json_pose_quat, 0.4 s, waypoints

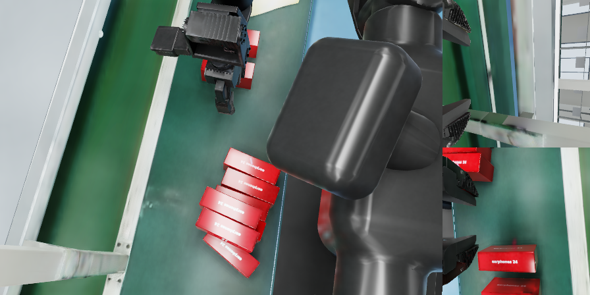R 226 -188 117, -15 0 -99, -8 -100 1, 49. L 374 339 279, 93 -24 -27, -25 -97 2, 82. Camera 183 174 994, 5 -26 -96, -98 -19 0
{"right": {"position": [0.226, -0.188, 0.117], "rotation": [0.001, 0.996, -0.040, -0.075], "gripper": 0.049}, "left": {"position": [0.374, 0.339, 0.279], "rotation": [0.083, 0.791, -0.093, 0.599], "gripper": 0.082}}

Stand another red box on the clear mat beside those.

{"right": {"position": [0.247, -0.040, 0.156], "rotation": [0.005, 0.995, -0.096, 0.025], "gripper": 0.054}}
